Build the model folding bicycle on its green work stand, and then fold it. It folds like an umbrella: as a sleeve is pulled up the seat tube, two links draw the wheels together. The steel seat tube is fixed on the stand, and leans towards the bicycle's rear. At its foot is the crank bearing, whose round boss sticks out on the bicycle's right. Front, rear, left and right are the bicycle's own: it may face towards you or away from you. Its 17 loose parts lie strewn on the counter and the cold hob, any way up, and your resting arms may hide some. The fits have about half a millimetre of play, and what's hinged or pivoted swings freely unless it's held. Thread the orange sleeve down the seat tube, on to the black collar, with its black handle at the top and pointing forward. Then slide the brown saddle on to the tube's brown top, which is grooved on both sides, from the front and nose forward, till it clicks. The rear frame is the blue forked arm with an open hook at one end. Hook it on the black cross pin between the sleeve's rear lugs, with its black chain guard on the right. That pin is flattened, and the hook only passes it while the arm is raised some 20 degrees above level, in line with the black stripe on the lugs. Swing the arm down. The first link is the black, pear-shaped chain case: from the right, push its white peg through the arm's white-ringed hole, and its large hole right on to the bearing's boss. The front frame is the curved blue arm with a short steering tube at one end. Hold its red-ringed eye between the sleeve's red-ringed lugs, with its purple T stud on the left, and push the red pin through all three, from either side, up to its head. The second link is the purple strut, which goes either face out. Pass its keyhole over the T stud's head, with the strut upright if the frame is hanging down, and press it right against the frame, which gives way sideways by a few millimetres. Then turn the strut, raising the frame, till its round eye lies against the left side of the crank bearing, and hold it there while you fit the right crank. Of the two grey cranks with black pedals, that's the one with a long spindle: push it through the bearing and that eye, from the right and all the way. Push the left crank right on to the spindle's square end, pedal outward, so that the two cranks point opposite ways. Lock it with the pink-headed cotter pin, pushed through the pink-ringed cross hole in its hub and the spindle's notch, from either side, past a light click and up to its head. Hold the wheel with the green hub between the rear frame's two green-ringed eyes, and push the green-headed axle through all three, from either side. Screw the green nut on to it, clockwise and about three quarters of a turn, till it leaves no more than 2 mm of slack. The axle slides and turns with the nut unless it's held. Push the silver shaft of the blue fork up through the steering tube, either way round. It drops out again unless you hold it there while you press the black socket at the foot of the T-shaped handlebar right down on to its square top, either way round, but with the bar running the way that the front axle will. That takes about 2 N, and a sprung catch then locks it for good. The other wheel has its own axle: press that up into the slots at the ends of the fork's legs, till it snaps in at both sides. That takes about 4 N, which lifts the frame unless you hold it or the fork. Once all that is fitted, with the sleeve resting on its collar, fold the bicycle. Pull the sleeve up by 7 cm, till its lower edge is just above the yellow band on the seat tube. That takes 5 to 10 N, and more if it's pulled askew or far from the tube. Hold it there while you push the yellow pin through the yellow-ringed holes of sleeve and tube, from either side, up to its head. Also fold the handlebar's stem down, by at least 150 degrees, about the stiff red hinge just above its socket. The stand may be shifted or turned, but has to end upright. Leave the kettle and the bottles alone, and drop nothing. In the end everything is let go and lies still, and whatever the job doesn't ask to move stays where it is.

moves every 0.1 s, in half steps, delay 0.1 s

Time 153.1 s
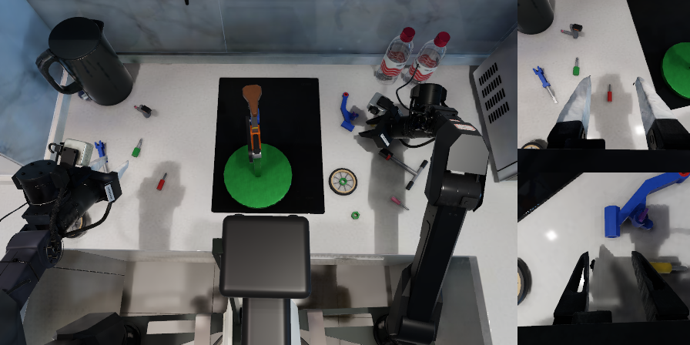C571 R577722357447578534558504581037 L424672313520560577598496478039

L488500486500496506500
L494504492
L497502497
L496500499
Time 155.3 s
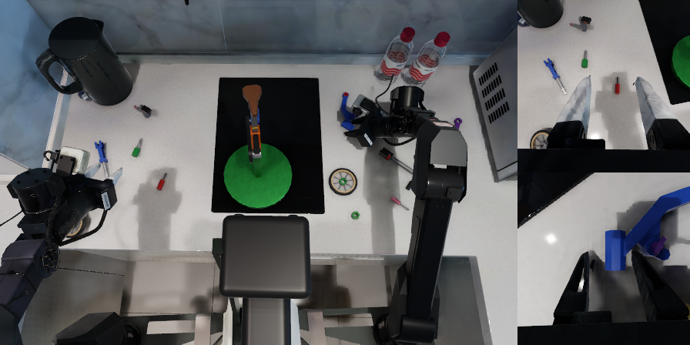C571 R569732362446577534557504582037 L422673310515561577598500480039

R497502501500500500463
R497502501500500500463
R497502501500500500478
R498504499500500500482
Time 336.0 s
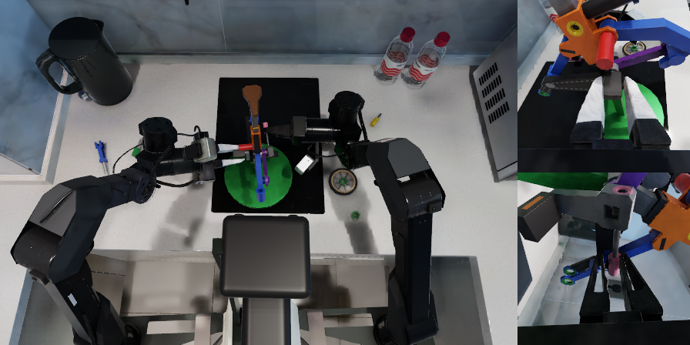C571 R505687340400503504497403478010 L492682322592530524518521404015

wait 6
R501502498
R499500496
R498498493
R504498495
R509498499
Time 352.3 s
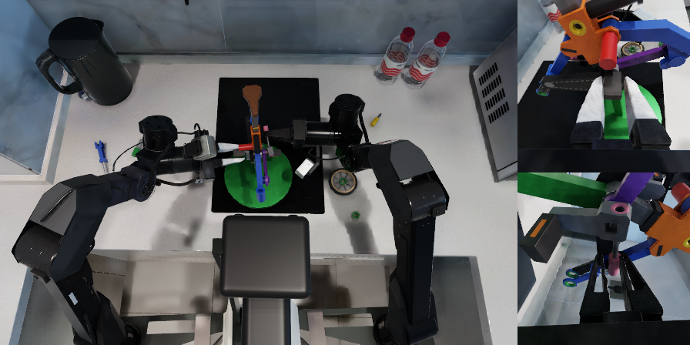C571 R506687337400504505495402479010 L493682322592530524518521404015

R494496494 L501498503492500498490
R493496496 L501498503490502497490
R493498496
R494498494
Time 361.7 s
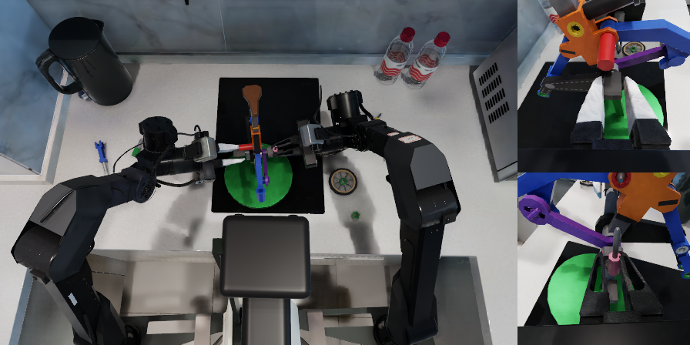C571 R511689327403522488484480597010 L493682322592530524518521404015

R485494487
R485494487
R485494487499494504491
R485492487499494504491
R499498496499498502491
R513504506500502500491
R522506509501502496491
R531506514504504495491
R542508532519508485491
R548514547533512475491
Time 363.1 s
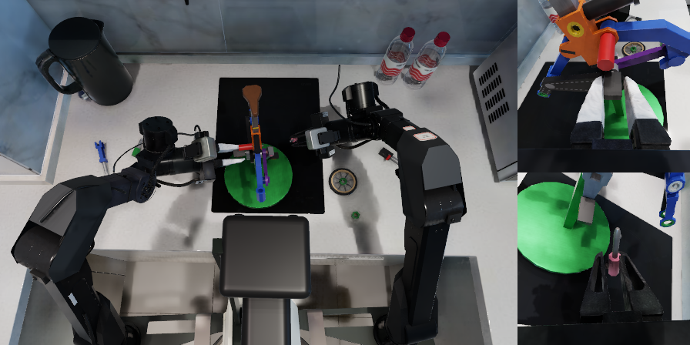C571 R525700339418557510477453585010 L493682322592530524518521404015

R598590527533494416491
R604586516527486414491
R608572505517480413491
R611558500510478415491
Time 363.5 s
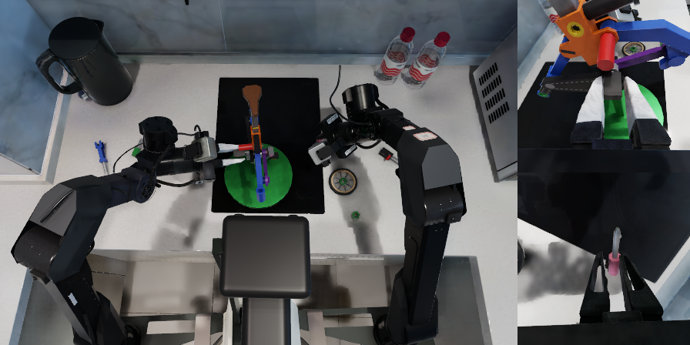C571 R546716345464590526442457570010 L493682322592530524518521404015

R593536498505482430491
R573520496501484444491
R544512495498490466491
R523508495497496484491
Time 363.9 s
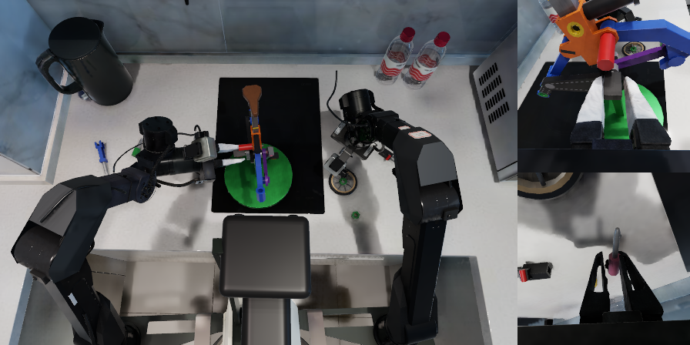C571 R564722345506596528421487560010 L493682322592530524518521404015

R509504497498498493491
R505504497
hold
hold
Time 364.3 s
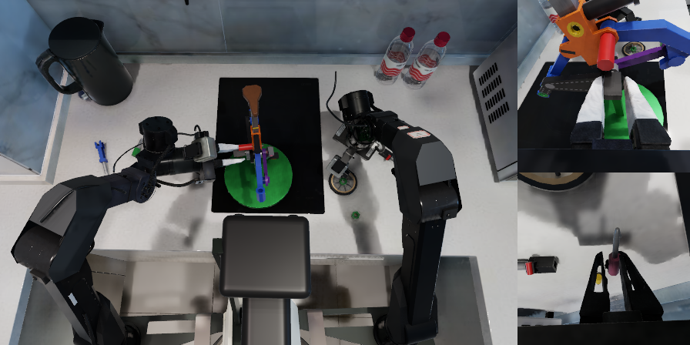C571 R565723345510596528419492559010 L493682322592530524518521404015

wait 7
R501514503
R503528503
R503544503
R502550501
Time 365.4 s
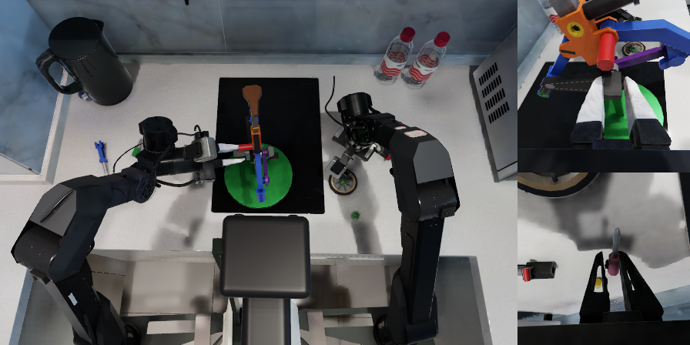C571 R565726345510596528419492558010 L493682322592530524518521404015

R504538501
R504524499
R503508503
hold
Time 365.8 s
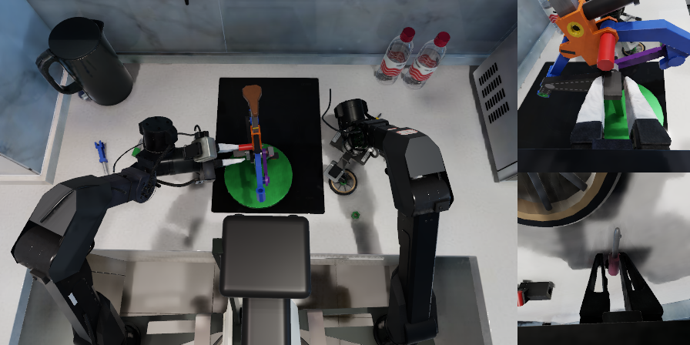C571 R565733345510596527419492558010 L493682322592530524518521404015

hold
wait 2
R502500501500500500514
R503502499500500500514
R501500498500500500511
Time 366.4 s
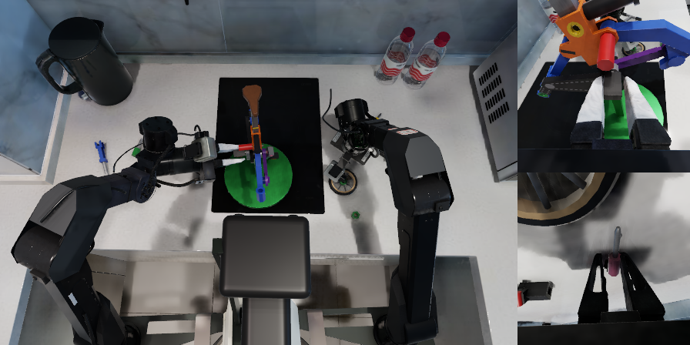C571 R565733345510596527419492558017 L493682322592530524518521404015

R498496499
R496486499
R494480498
R487468494503502505500
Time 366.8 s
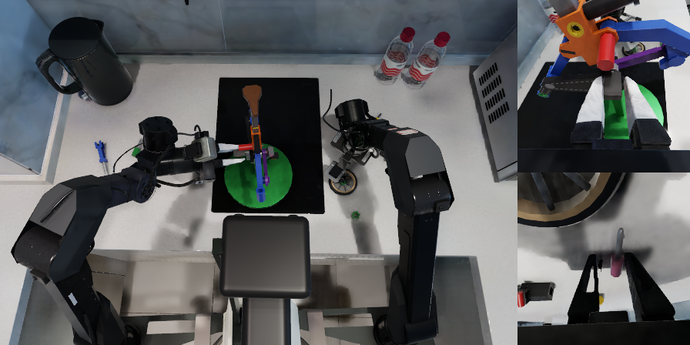C571 R566733345510596526419493558022 L493682322592530524518521404015

R481456494503504509500
R461454496504510528500
R444460499503518543500
R423464505499526563514
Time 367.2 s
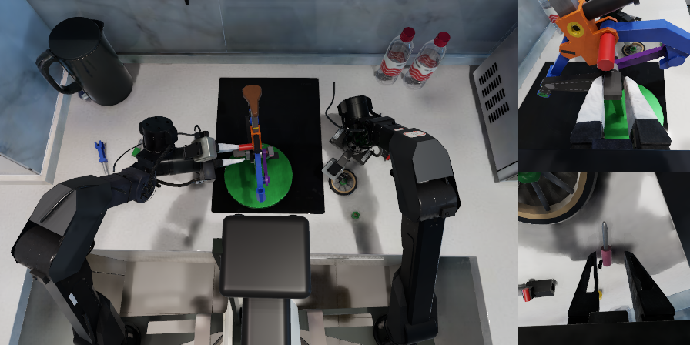C571 R561727344499596527425482563022 L493682322592530524518521404015

R408468506494528578514
R407460508488528584508
R415450504482526584500
R420436494473518584500
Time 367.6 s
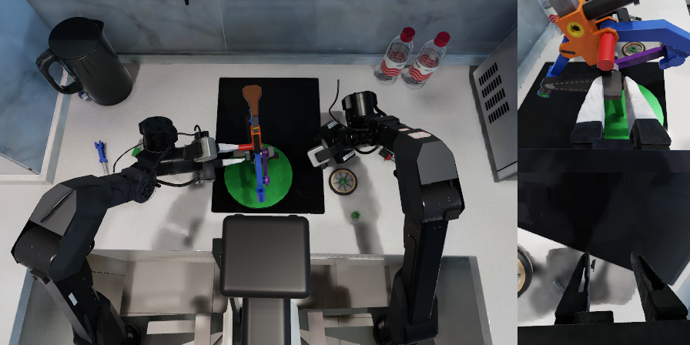C571 R541719344451584524459453578036 L493682322592530524518521404015

R420424481470510583500
R425418464466498575500
R426416447464486568500
R435420440465480556500
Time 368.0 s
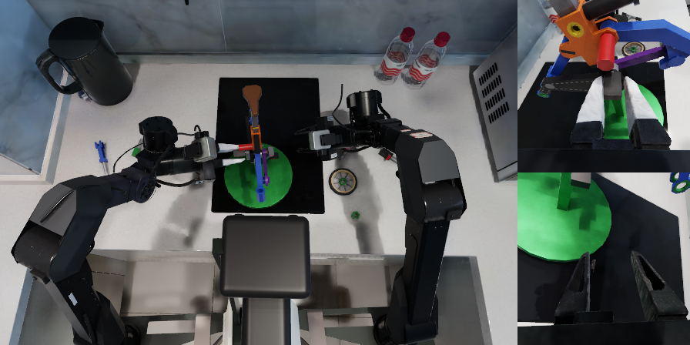C571 R526704339413548510490461591036 L493682322592530524518521404015

R441426435470476547500
R458442447476480535500
R471456459484484524500
R486476479492492512500
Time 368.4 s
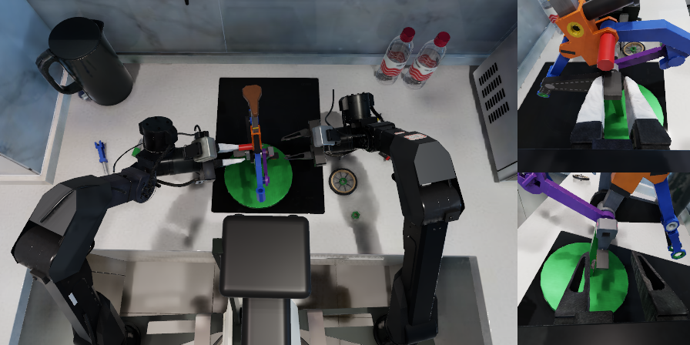C571 R517692329402519491487477596036 L493682322592530524518521404015

R491490489
R495494494
R495494494
R495492496
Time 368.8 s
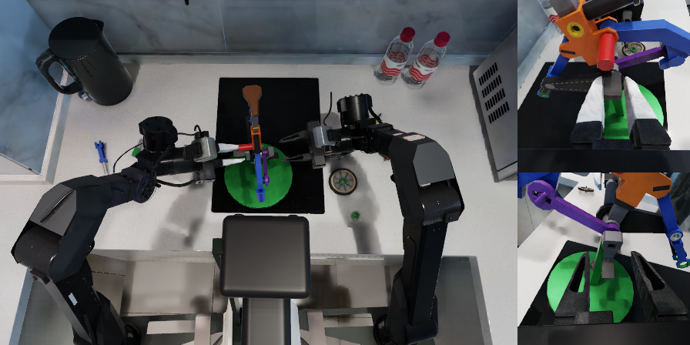C571 R516691327402516489486479597036 L493682322592530524518521404015

R495494496
R495494496
R495494496
R495494496
R495494496
R495494496
R497494497
R499496497
hold
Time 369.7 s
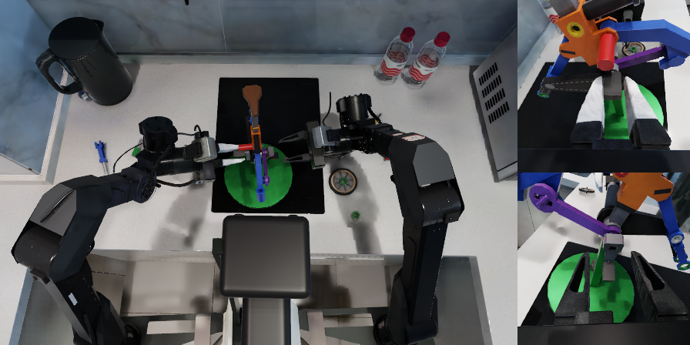C571 R515690327402516489486478597036 L493682322592530524518521404015

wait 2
R490502499
R480504498501502498500
R468508494
R463510492
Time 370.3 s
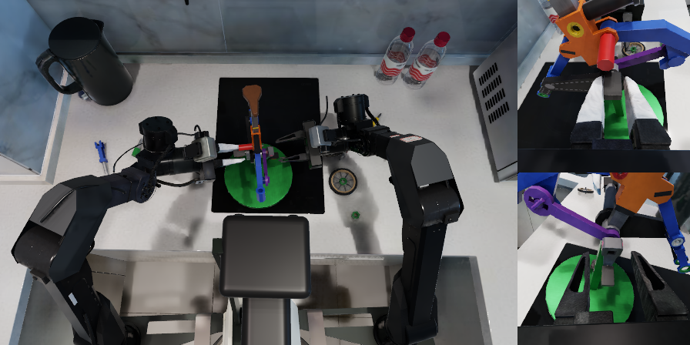C571 R513690327402516490486479597036 L493682322592530524518521404015

R467508492
R477508495
R488506498
R496506499
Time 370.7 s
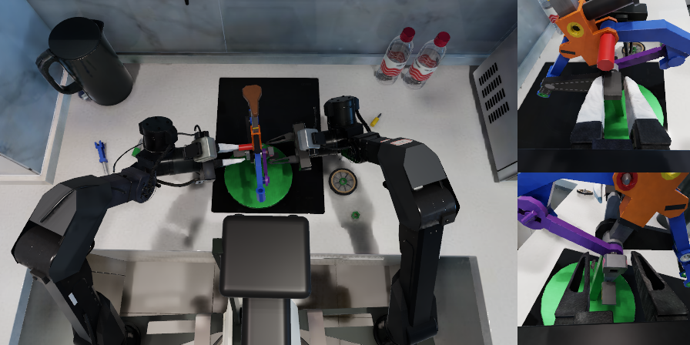C571 R507690326402516490486477596036 L493682322592530524518521404015

R498508499498500499464
R500506500498500499464
R500506500498500499479
R500506500498500499479
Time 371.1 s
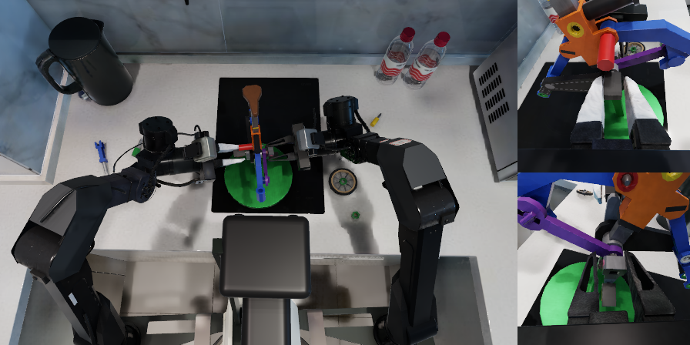C571 R507690326402516490486477596022 L493682322592530524518521404015

R500508500498500499479
R500508500
R500506500
R500508500
R500508500
R500508500
R500508500
R500508500
R500506500
R500506500
R500506500
R500506500
R500506500
R500506500
R500500500504502495490
R500494500507502490490
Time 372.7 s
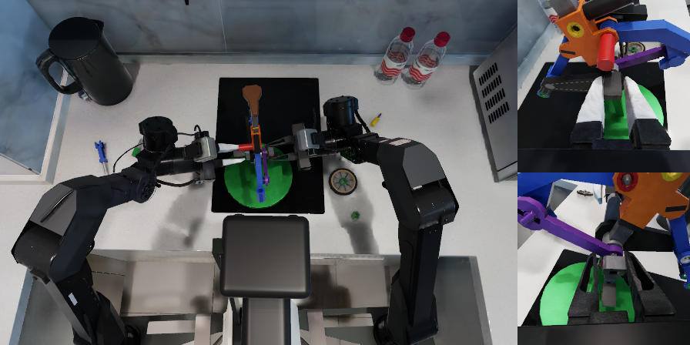C571 R507690326402515489486477596022 L493682322592530524518521404015

R500494500513506479490
R502494501515508473490
R502492501515508473490
R502490501514506475490
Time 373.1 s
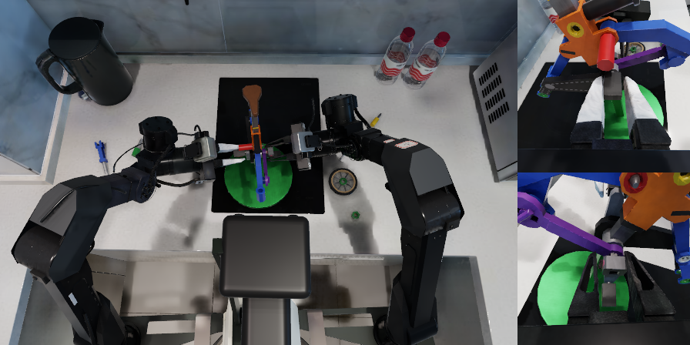C571 R507690326405530495486471595022 L493682322592530524518521404015

R502490501511504485490
R502490501506502494490
R502490501
R502490501
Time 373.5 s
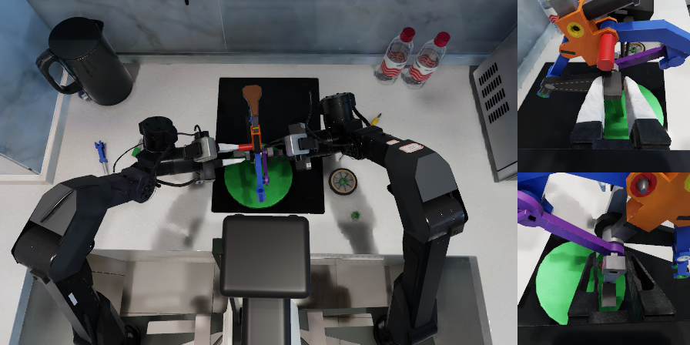C571 R507691326408539499485468594022 L493682322592530524518521404015

R500490500
R500490500
R502490501
R502490501
R502490501
R502490501
R502490501
R500494500
R500494500
R500494500
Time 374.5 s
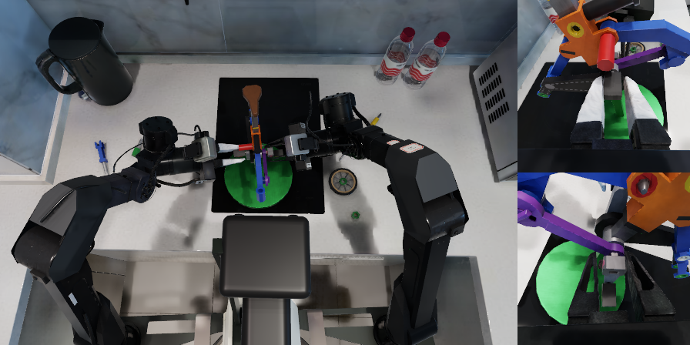C571 R507690326408540499485468594022 L493682322592530524518521404015

R500494500
R500496500
R500496500
R500494500
R500494500
R500494500
R500496500
R500496500
R500496500
R500496500
R500496500
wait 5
R498498499497500501490
R498498499496498501490
R497496497
R495496494
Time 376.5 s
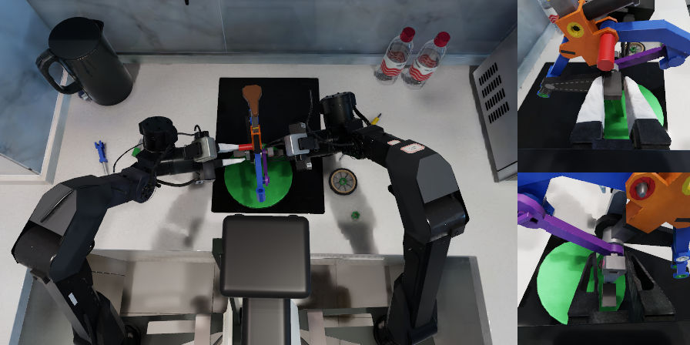C571 R507690326408540499485469594022 L493682322592530524518521404015

R495498496
R492498499
R490496497
R490496493
R487500496
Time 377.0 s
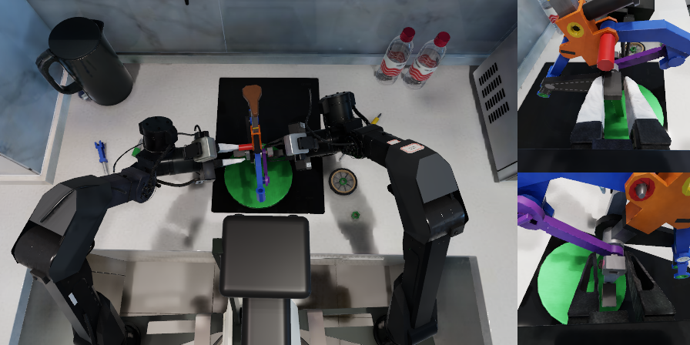C571 R507690326408540499485469594022 L493682322592530524518521404015

R485502500
R488502498
R490502499
R492500498
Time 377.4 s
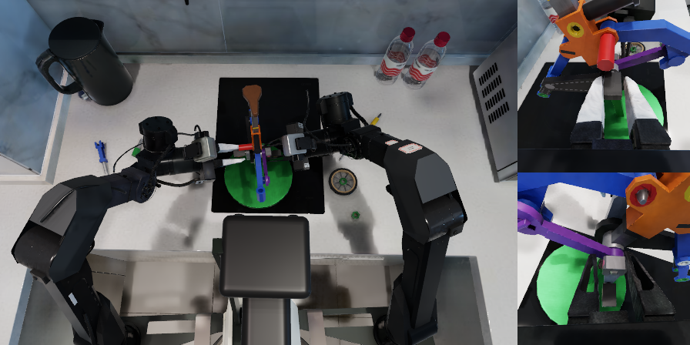C571 R506690326408540498485469594022 L493682322592530524518521404015

R494500498
R494500498
R494500498
R494500498
R494500498
R494502498
R494502498
R494500498
R494500498
R494500498
R494500498
R496500499
R500500500
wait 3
R504500501500502500490
R507500504
R507500504501502498519
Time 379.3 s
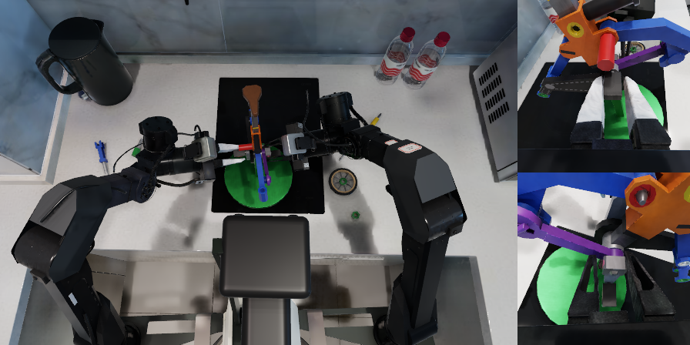C571 R506690326408540498485469594022 L493682322592530524518521404015

R507500504501502498519
R507500504499502497515
R508502502
R508502502
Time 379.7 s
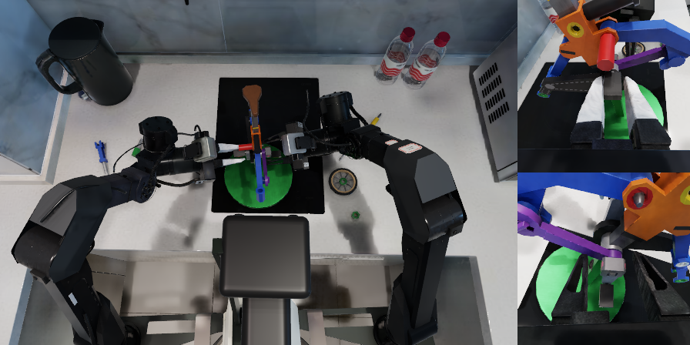C571 R506689326408539498485469594039 L493682322592530524518521404015

R508504502
R508504502
R510502503
R511502504
R517498505
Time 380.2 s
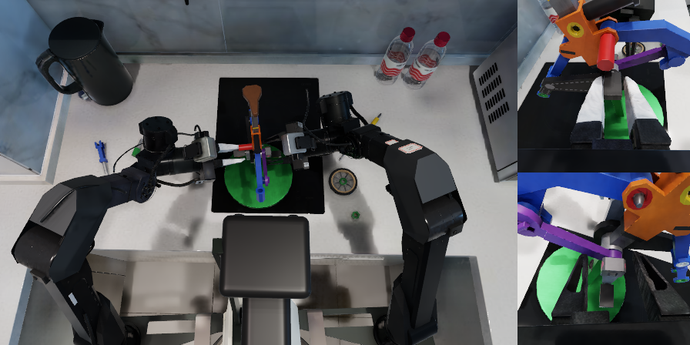C571 R506689326408540498485469594039 L493682322592530524518521404015

R525496506
R541502511504504493500
R557508520511508487500
R571530533520510471500
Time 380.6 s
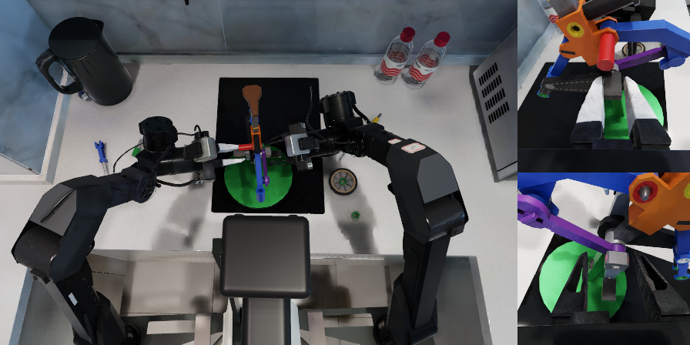C571 R509690326409541498483468593039 L493682322592530524518521404015

R579552542527510456500
R594578549532506439489
R605594552536500425489
R622594547531494415493
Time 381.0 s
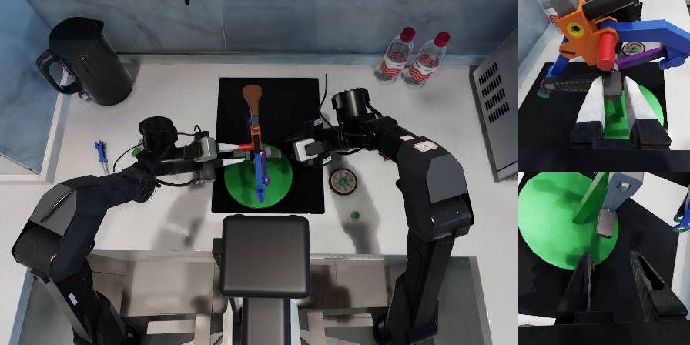C571 R523701334428568514471453584033 L493682322592530524518521404015

R630588539526488412500
R638564529520482412500
R641552519513478414500
R622532511504480428500
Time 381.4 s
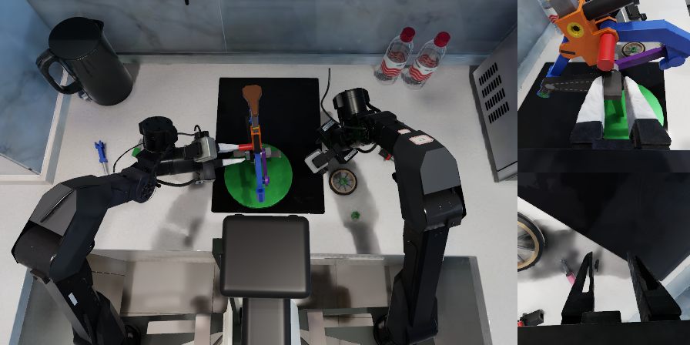C571 R547716341478594525435467568029 L493682322592530524518521404015

R601518505498484441500
R568508503498492461500
R544504499498498480500
R528502496497500491500
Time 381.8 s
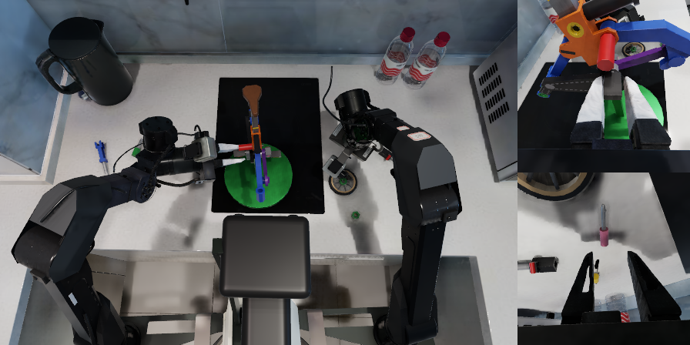C571 R562720343509596526420491559029 L493682322592530524518521404015

R522502497497502495500
R518502497
R518502497
R518502497
R518502497
R518502497
R518502497
R518502497
R518502497
R518502497
R518500497
R518502497
R518502497
R518502497
R518502497
R518502497
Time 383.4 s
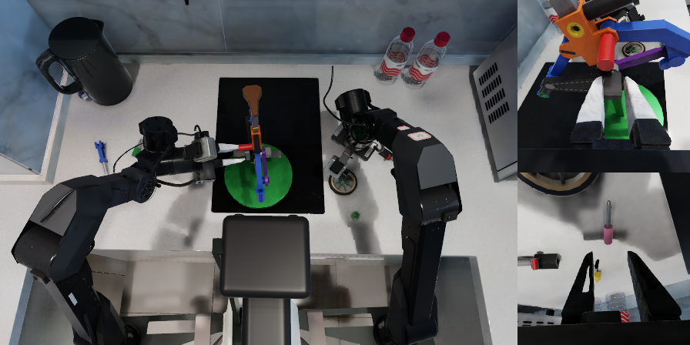C571 R564720343510596526419493559029 L493682322592530524518521404015

R513502498
R507500498
hold
hold
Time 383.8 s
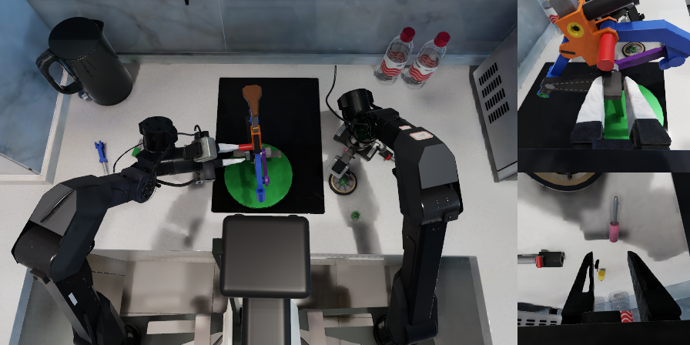C571 R565720343511596525420494559029 L493682322592530524518521404015

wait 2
R501514503
R501526504501500498500
R499548508
R499562508
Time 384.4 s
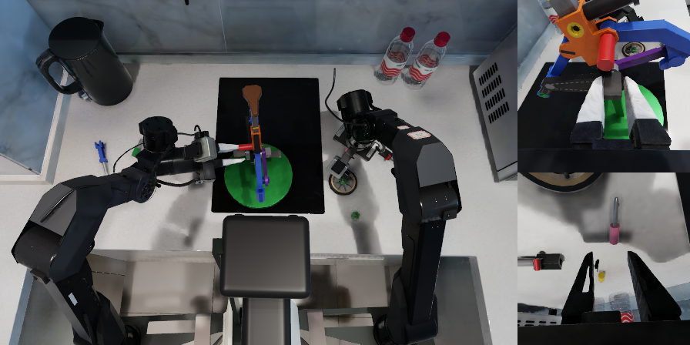C571 R565723344512596526420494559029 L493682322592530524518521404015

R502556507
R505546506
R502528507
R501516504
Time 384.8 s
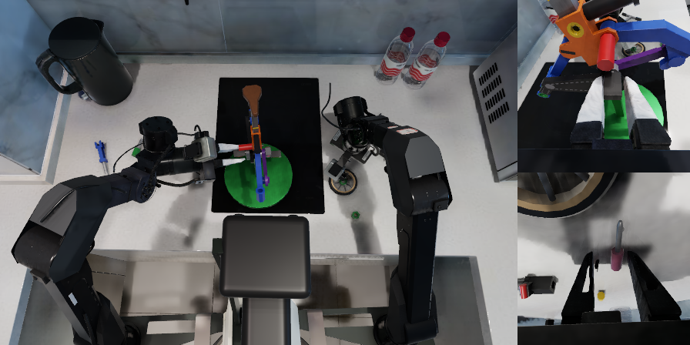C571 R566732345513596525420495559029 L493682322592530524518521404015

R499508502
hold
R498500499502500501472
R498500499502498501472
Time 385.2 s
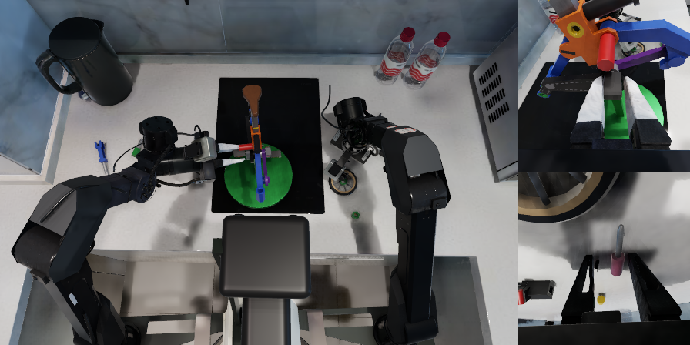C571 R566733346513596525420495560022 L493682322592530524518521404015

R498500499502498501486
R498500499500500500491
R498500499500500500491
R498500499499500502491
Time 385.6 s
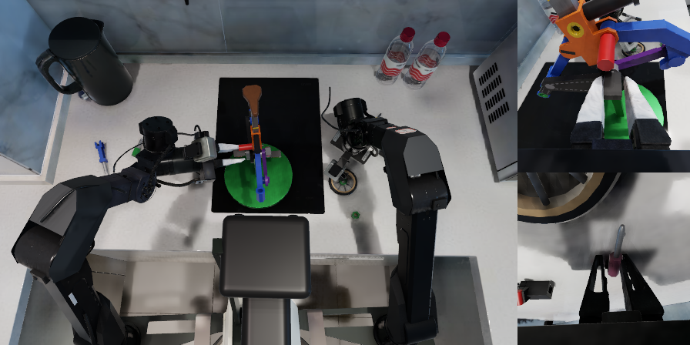C571 R566734346513596526419495559011 L493682322592530524518521404015

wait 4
R497492501
R496484501502500501491
R487470507505500504491
R481460509506500508491
R456460526514498523491
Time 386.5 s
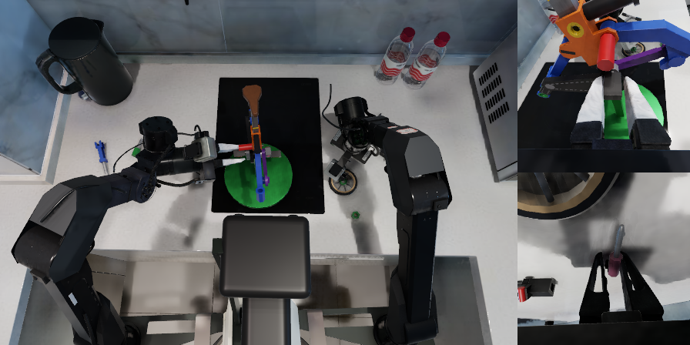C571 R566732346512596525420494559010 L493682322592530524518521404015

R430466541521496538491
R396474557530492558491
R376480566535488570491
R369466555537478577491
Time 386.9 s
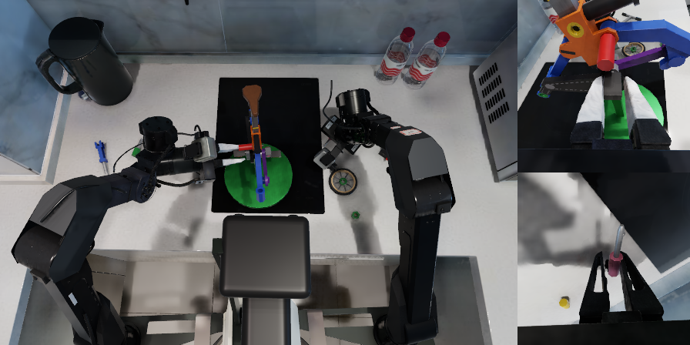C571 R550725355479589541426459553010 L493682322592530524518521404015

R369456542537470577491
R380438514536462572491
R386422495538456571491
R403416469535452561491
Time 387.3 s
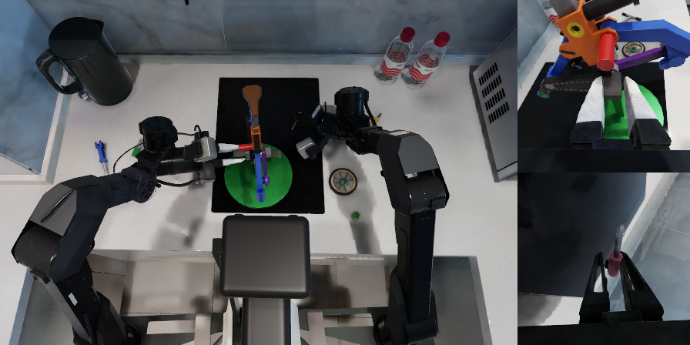C571 R525713362428550548454414521010 L493682322592530524518521404015

R416418453534450553491
R431424440528452543491
R441430435529456534491
R453442435525460527491
